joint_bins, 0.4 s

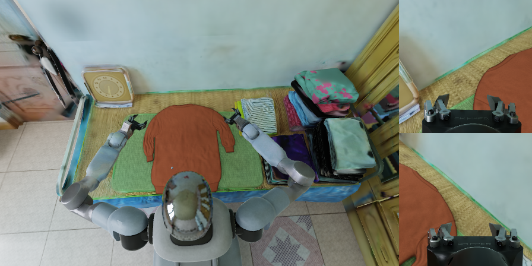R joints 0 37 -46 79 47 -15 -1, 733 -255 181, 83 29 -48, 51 -74 43, 71. L joints 10 -33 29 -77 -48 16 9, 724 314 182, 82 -30 -48, -47 -83 -30, 71. Camera -105 -26 1368, 50 -2 -86, -6 -100 -1

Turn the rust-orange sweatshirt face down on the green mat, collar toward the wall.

done
